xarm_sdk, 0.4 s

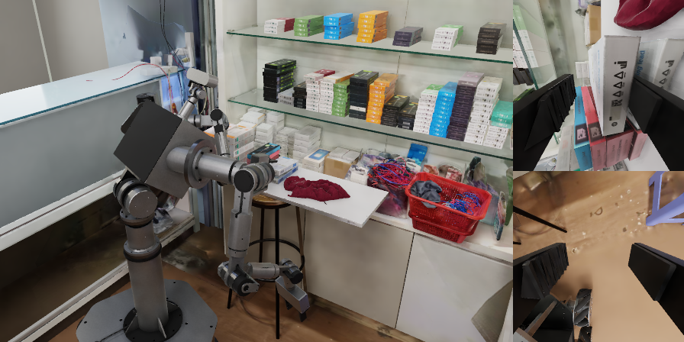R 491 -394 -365, 26 2 -97, 2 -100 -2, 72. L 696 33 69, 91 30 -28, -27 -8 -96, 55. Base. Camera -416 -1339 928, 53 72 -44, 80 -60 0
right.set_servo_cartesian([490.8, -394.0, -364.8, -178.8, -14.9, 0.8])
right.set_gripper_position(845)
left.set_servo_cartesian([695.9, 33.0, 69.3, -106.2, 0.2, -71.8])
left.set_gripper_position(652)
base.move(0.0, 0.0, 0.0)

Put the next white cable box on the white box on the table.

right.set_servo_cartesian([490.9, -393.9, -364.8, -178.8, -14.9, 0.8])
left.set_servo_cartesian([697.7, 34.2, 69.8, -118.3, 0.2, -72.2])
left.set_gripper_position(631)
base.move(0.0, -0.1, 0.0)
